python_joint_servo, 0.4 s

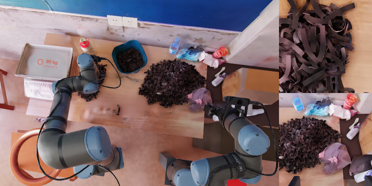R joints -72 -54 -111 -78 83 16, 372 -329 425, 49 -1 -87, -1 -100 0, 87. L joints -70 -104 -115 -52 91 16, 521 322 68, 0 0 -100, 7 -100 0, 8. Camera 210 3 1254, 21 3 -98, 13 -99 0
right.servo_j([-1.259, -0.936, -1.942, -1.364, 1.440, 0.274])
right.gripper.move(0.087)
left.servo_j([-1.215, -1.817, -1.999, -0.913, 1.592, 0.277])
left.gripper.move(0.008)

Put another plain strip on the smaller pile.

left.servo_j([-1.185, -1.908, -1.944, -0.878, 1.592, 0.270])
left.gripper.move(0.019)
